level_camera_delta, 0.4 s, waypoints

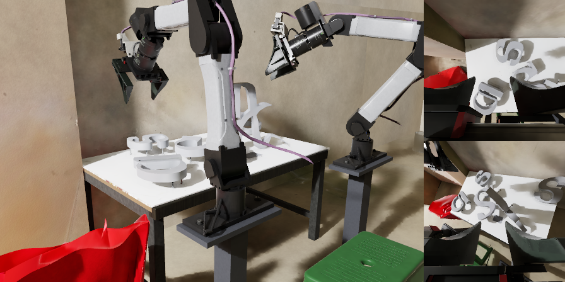R 188 110 1240, -85 48 22, 40 32 86, 59. L -214 168 1123, -41 76 51, 76 -2 65, 87. Camera 378, 0 26 96, 100 0 0

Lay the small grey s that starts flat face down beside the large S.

R412528436500486538499 L481588589511502509500
